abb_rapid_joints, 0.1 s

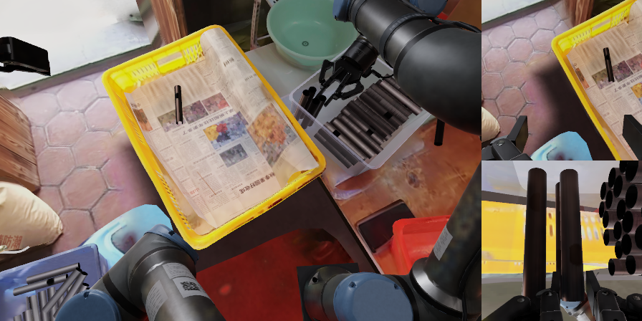R joints -95 -128 -77 -118 126 23, 506 -272 127, -59 65 -49, -74 -67 0, 26. L joints -45 -53 -110 -85 71 41, 367 309 425, 48 2 -87, 0 -100 -2, 88. Camera 69 4 760, 38 -5 -92, -6 -100 3
T_ROB_R: MoveAbsJ [-95.4,-128.0,-76.8,-118.0,126.3,23.2], vmax, fine, tool0;
T_ROB_R: g_MoveTo 26.1;
T_ROB_L: MoveAbsJ [-45.0,-52.6,-109.8,-85.3,71.1,40.8], vmax, fine, tool0;
T_ROB_L: g_MoveTo 87.6;

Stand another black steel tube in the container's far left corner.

T_ROB_R: MoveAbsJ [-95.6,-128.0,-75.8,-119.1,126.2,23.0], vmax, fine, tool0;
T_ROB_R: g_MoveTo 26.6;
